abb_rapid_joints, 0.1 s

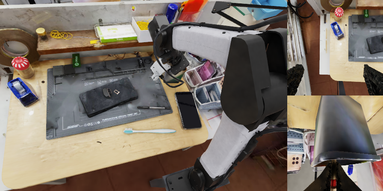R joints 5 110 78 -45 40 -102, 403 -316 99, 21 -64 -74, 97 23 8, 9. L joints 12 76 100 -84 5 11, 274 285 327, 50 2 -87, -1 -100 -2, 94. Camera 53 2 565, 45 -25 -86, -27 -95 13
T_ROB_R: MoveAbsJ [4.8,110.4,78.4,-45.2,40.4,-101.8], vmax, fine, tool0;
T_ROB_R: g_MoveTo 8.9;
T_ROB_L: MoveAbsJ [12.1,76.1,100.0,-84.0,5.2,10.9], vmax, fine, tool0;
T_ROB_L: g_MoveTo 94.0;

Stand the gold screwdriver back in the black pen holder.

T_ROB_R: MoveAbsJ [4.9,110.2,78.1,-42.9,41.2,-100.5], vmax, fine, tool0;
T_ROB_R: g_MoveTo 0.0;
